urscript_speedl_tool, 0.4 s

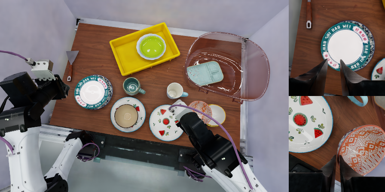R 194 615 18, -4 85 52, 74 -33 59, 5. L -369 575 167, -1 71 71, 100 -1 3, 22. Camera 794, -2 98 21, 100 2 0

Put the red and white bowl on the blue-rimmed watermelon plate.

speedl(in_tool([0.008, -0.105, 0.035, 0.16, 0.17, -0.36]), a=5) # right
rq_move(255) # right
speedl(in_tool([0.000, 0.000, 0.000, 0.00, 0.00, 0.00]), a=5) # left
rq_move(191) # left
